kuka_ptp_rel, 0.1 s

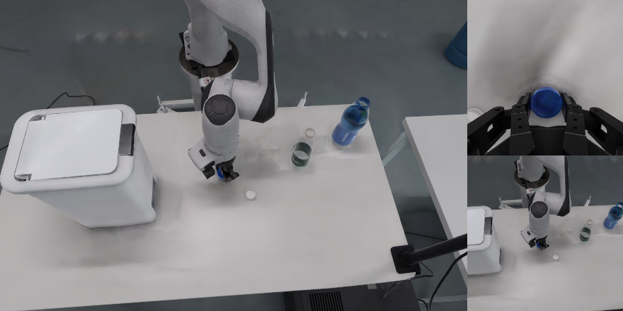R joints 9 27 -19 -130 21 155 2, 513 -114 23, 0 0 -100, -96 -27 0, 37. Camera 898 -223 881, -44 16 -88, 33 94 1

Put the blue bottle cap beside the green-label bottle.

PTP_REL {A1 0.06, A2 -0.03, A3 -0.06, A4 -0.02, A5 0.02, A6 -0.02, A7 -0.02}
GRIP(0.4)
